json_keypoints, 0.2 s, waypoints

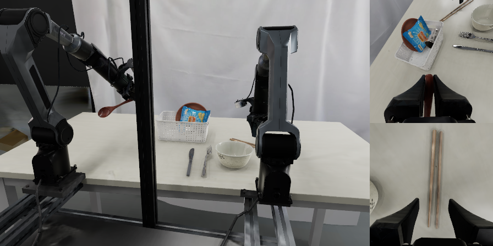R 362 -302 66, 0 0 -100, 83 -56 0, 50. L 300 143 196, 44 -54 -72, -89 -36 -27, 11. Camera -616 -167 413, 94 14 -31, 15 -99 0
{"right": {"points": [362.6, -301.3, 186.4, 333.1, -282.2, 66.4, 391.0, -321.4, 66.3]}, "left": {"points": [247.4, 208.3, 282.3, 285.9, 137.5, 192.1, 313.5, 148.7, 200.4]}}

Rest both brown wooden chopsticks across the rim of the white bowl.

{"right": {"points": [362.6, -305.4, 151.1, 333.7, -286.1, 31.0, 391.9, -325.6, 31.3]}, "left": {"points": [247.2, 208.3, 282.2, 290.7, 139.5, 193.5, 308.5, 146.7, 199.0]}}
